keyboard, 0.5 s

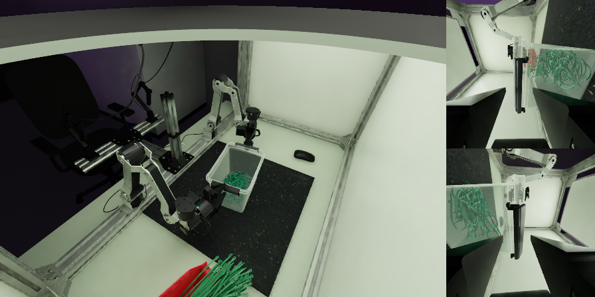R 1 651 525, 66 1 75, 0 -100 1, 50. L 117 652 800, -22 0 -98, 0 100 0, 51. Camera 820, 0 64 76, 100 0 0

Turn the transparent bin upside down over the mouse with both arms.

R> d5 f1 w9 q2 L> a5 f1 s14 e2 x1
